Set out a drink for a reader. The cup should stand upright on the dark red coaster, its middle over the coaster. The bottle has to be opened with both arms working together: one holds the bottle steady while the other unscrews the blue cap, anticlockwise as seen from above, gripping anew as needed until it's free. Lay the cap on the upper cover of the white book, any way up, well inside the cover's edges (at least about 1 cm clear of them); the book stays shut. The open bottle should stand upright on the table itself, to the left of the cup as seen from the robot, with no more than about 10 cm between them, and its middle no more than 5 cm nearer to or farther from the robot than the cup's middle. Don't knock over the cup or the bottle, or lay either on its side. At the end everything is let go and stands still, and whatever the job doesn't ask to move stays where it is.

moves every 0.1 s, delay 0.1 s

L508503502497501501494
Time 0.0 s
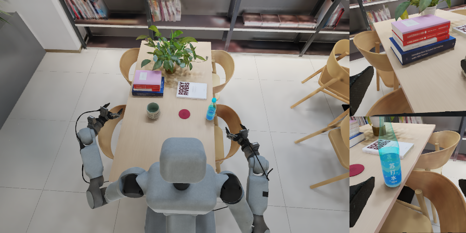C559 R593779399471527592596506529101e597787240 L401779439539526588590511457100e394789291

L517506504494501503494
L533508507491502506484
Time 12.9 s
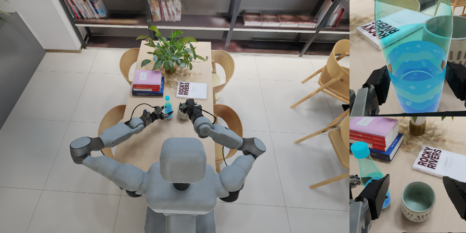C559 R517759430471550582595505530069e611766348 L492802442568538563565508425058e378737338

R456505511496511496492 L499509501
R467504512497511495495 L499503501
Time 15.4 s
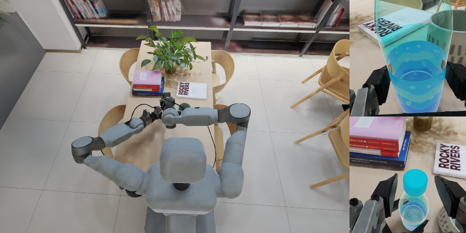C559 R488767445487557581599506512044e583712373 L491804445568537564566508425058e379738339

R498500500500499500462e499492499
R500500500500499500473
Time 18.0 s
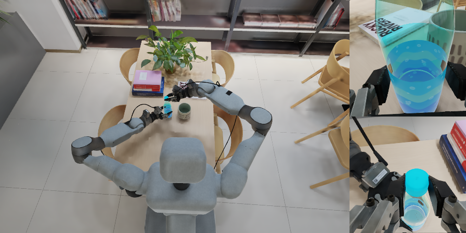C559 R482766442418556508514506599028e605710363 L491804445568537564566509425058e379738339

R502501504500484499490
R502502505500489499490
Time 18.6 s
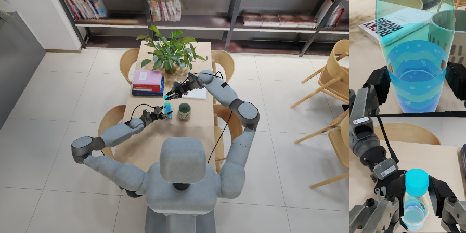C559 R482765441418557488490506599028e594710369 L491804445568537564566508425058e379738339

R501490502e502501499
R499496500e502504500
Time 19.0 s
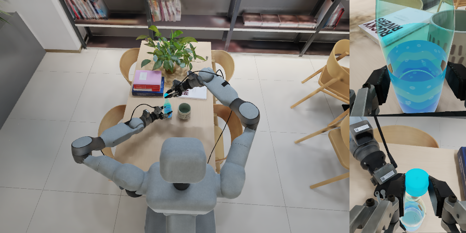C559 R482761442418557489490505599028e594710369 L491804445568537564566509425058e379738339

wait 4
R507503509500504500490
R514506518500509500490
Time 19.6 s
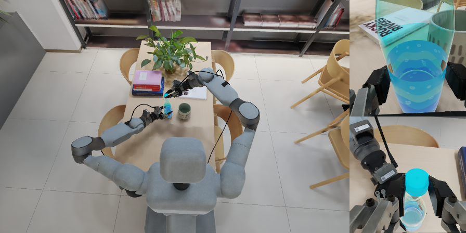C559 R483761442418557489491506599028e594711369 L491804445568537564566509425058e379738339

R526514531500515500490 L500500500500500500514
R533521539500518500490
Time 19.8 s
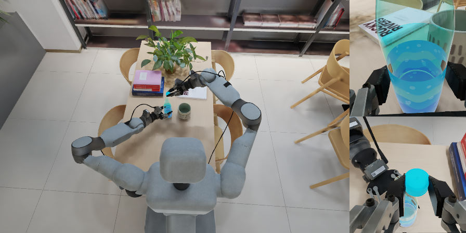C559 R487762448417556497500505600028e597711368 L491804445568537564566509425058e379738339

R539529543499521499490 L500500500500500500514
R539530545499522500490 L501496501500499499507
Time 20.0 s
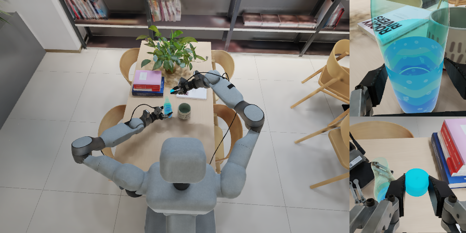C559 R495767457418557509514505599028e601714366 L491805444567538563566508425069e379738339

R538533544500521500490e514528495 L501496502500499499515
R538536544499521500490e510532496 L501497501501500499513
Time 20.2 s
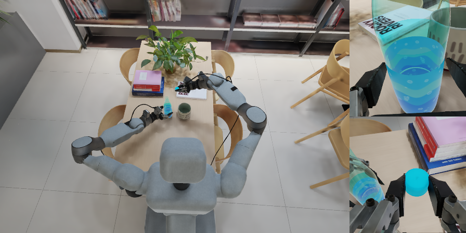C559 R503774467421557522530505595028e604717365 L491805444567538564566508425075e379738339

R536535544499521501490 L494494494501500500509
R537536545500521501490 L486491487
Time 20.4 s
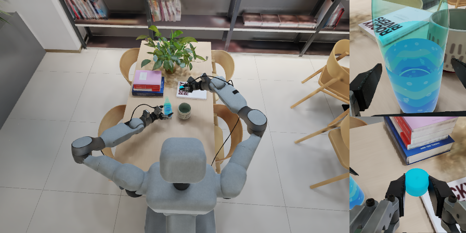C559 R510779474424558531541505591028e606722364 L491805444567537564566508425083e379738339

R538538544500521501490 L477486479
R537539544499521501490 L473482473
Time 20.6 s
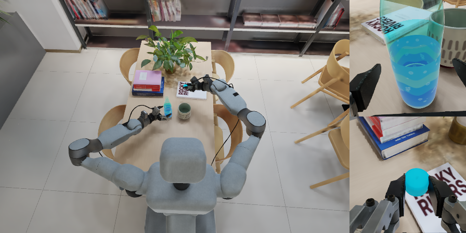C559 R520788486432557546558505581028e606728364 L486803441567537564566509426086e376736333

R530539538499518500490 L471482472
R526539534500515500490e483531506 L473482472
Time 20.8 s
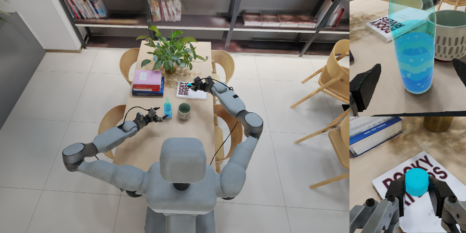C559 R528796495439557555569505572028e604733365 L480799436567537564566509426086e372733325

R515538520500509500490e485530503 L480486478
R506537508500504501490 L485490485
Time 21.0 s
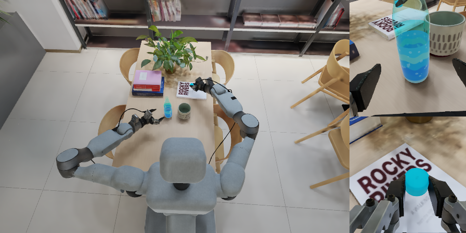C559 R533802500444557560575504566028e601737366 L475797431567537564566509426086e370731319

R500527502 L494494492
R500520500 L499497498
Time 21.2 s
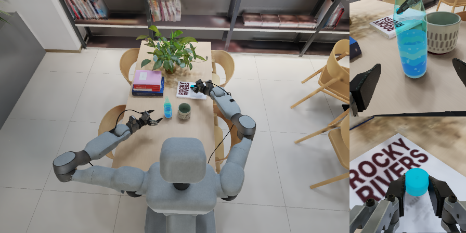C559 R534811502445557562577505564028e599743367 L472795428567537564566508426086e369729314

R499509500 L502498499
R498504500
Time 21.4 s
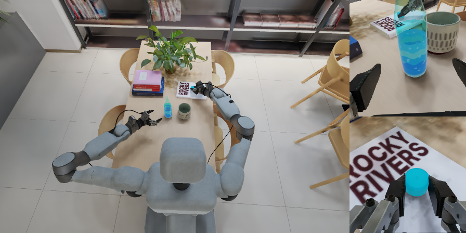C559 R535814502446557562577505563028e598745367 L471795428567537564566508426086e368729313

R497500500
R497500500
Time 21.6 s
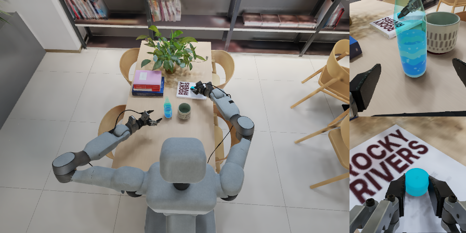C559 R535814502446557562577505563028e598745367 L472795427567537564566508426086e368729313

R497500500
R497500500
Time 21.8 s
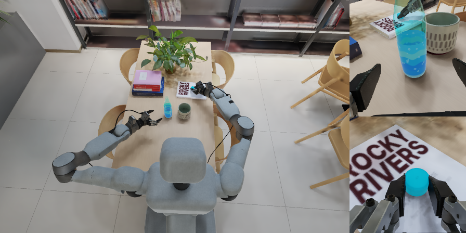C559 R535814502446557562577505563028e597745367 L472794427567537564566508425086e368729313

R498500500
hold
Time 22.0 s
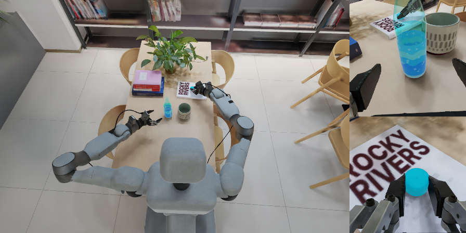C559 R534814502445557562577505563028e597745367 L472794427567537564566509426086e368729313

hold
R499500500500500500525
R500500499500500500525
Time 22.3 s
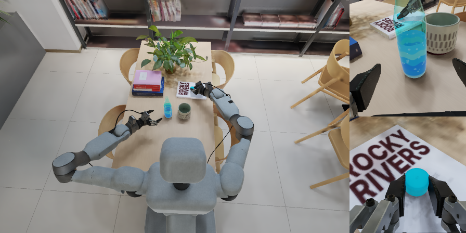C559 R534814502445557562577505563029e597745367 L472794427567537564566509426086e368729313

R500499499500500500521
R501499500500500500506
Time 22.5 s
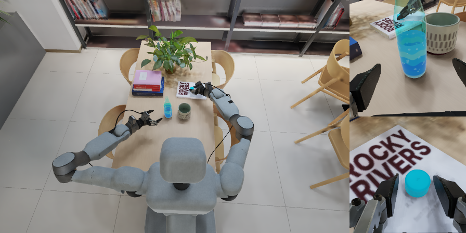C559 R534814502445557561577505564049e597745367 L472794428567537564566509426086e368729313

R505492498
R507485495
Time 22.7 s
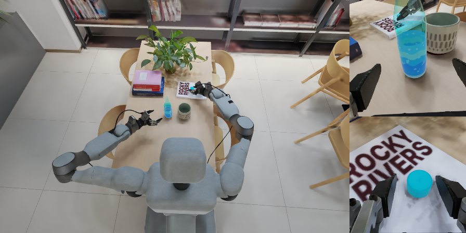C559 R534814502445557561577505564052e598745367 L472794428567537564566509426086e368729313

R508472490
R507463486
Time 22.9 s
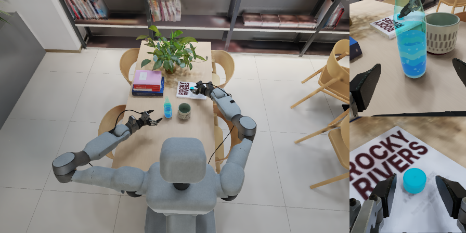C559 R536811500446558561577505563052e601743365 L472794428567537564566509426086e368729313

R507460487
R505462487
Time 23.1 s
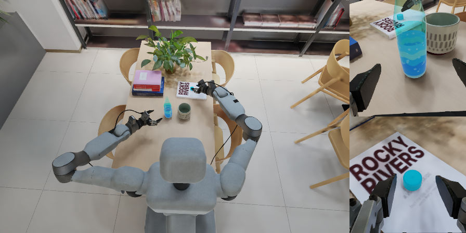C559 R539804498446558562577505563052e606739363 L472794428567537564566509426086e368729313

R502472490
R501479493
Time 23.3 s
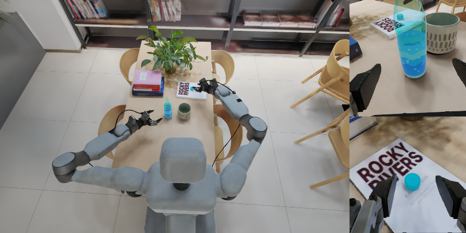C559 R540798495446557562577505563052e610737360 L472794428567537564566509426086e368729313

R499489495
R500495498
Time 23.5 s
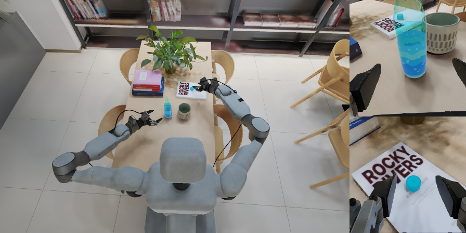C559 R540795494446557561577505564052e612735359 L472794428567537564566509426086e368729313

R499498500
hold
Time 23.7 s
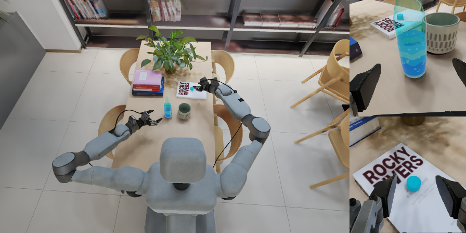C559 R540794494446557561577505564052e612735359 L472794428567537564566509426086e368729313

hold
hold
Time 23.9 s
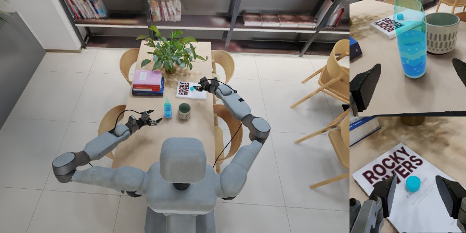C559 R540794494446557562577505564052e612735359 L472794428567537564566509426086e368729313

hold
hold
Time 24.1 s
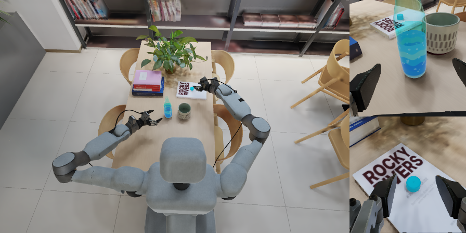C559 R540794494445557562577505564052e612735359 L472794428567537564566509426086e368729313

hold
hold
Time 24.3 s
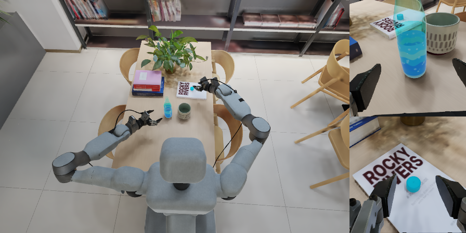C559 R540794494445557562577505564052e612735359 L472794428567537564566509426086e368729313

hold
hold
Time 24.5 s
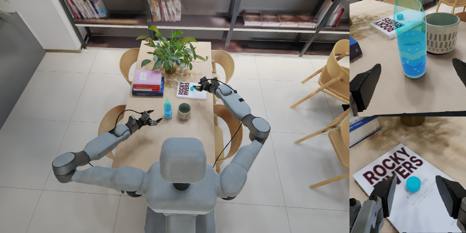C559 R540794494445557562577505564052e612735359 L472794428567537564566509426086e368729313

hold
hold
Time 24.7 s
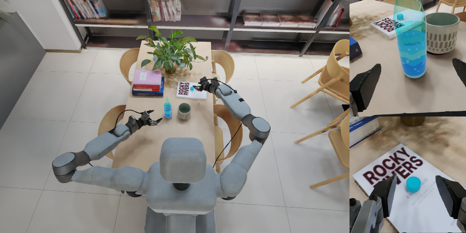C559 R540794494445557562577505564052e612735359 L472794428567537564566509426086e368729313

done
